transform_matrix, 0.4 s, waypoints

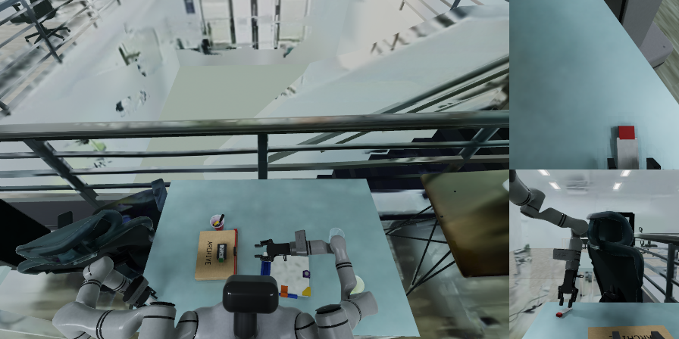R 293 -28 218, 0 98 -20, 100 0 1, 39. L 128 451 40, -15 -31 -94, -89 45 -1, 39. Camera -72 -48 1233, 62 4 -78, 2 -100 -3
right matrix: -0.006 1.000 0.000 0.293 0.201 0.001 0.980 -0.028 0.980 0.006 -0.201 0.218; gripper: 0.039
left matrix: -0.423 -0.894 -0.149 0.128 -0.839 0.449 -0.309 0.451 0.343 -0.006 -0.939 0.040; gripper: 0.039

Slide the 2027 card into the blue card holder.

right matrix: -0.006 1.000 -0.001 0.293 0.201 0.002 0.980 -0.028 0.980 0.006 -0.201 0.219; gripper: 0.038
left matrix: -0.423 -0.894 -0.150 0.121 -0.838 0.449 -0.309 0.440 0.344 -0.005 -0.939 0.018; gripper: 0.034
